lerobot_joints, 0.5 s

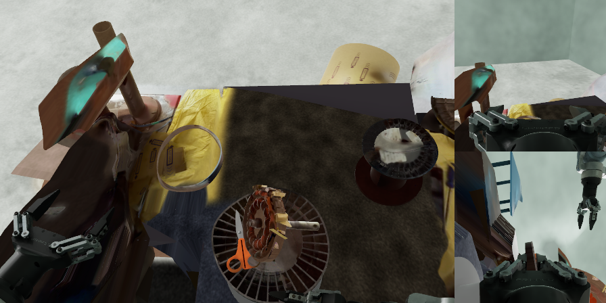R joints -136 -58 45 112 -14 5 69, 337 36 163, 17 99 0, 18 -3 98, 16. L joints 122 -34 -110 -140 -90 34 -2, 421 326 373, 92 -26 -29, -27 -96 0, 104. Camera 159 -2 925, 53 17 -83, 9 -99 -14
{"right_j1.pos": -136.1, "right_j2.pos": -58.1, "right_j3.pos": 44.9, "right_j4.pos": 111.7, "right_j5.pos": -13.9, "right_j6.pos": 4.9, "right_j7.pos": 68.5, "right_grip.pos": 15, "left_j1.pos": 121.8, "left_j2.pos": -34.2, "left_j3.pos": -110.0, "left_j4.pos": -139.5, "left_j5.pos": -89.6, "left_j6.pos": 34.0, "left_j7.pos": -1.7, "left_grip.pos": 100}

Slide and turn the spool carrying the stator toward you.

{"right_j1.pos": -135.3, "right_j2.pos": -57.6, "right_j3.pos": 46.5, "right_j4.pos": 96.4, "right_j5.pos": -28.4, "right_j6.pos": 24.6, "right_j7.pos": 73.4, "right_grip.pos": 0, "left_j1.pos": 121.8, "left_j2.pos": -34.2, "left_j3.pos": -110.0, "left_j4.pos": -139.5, "left_j5.pos": -89.6, "left_j6.pos": 34.0, "left_j7.pos": -1.7, "left_grip.pos": 100}
